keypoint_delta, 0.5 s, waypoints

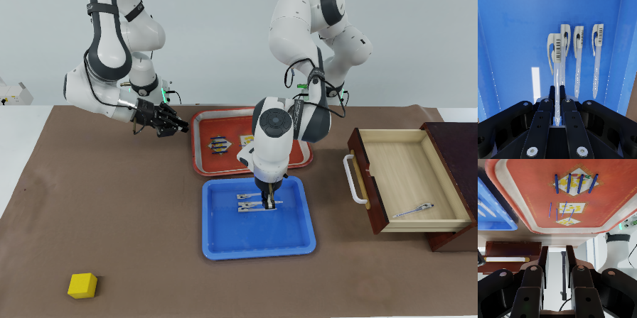R -162 717 648, 82 56 10, -12 0 99, 20. L 97 799 424, 4 100 -2, -7 2 100, 8. Camera 875, 2 81 59, 100 -2 0

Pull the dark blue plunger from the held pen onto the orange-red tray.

R500500500500500504501500495 L494542480495499497493501513
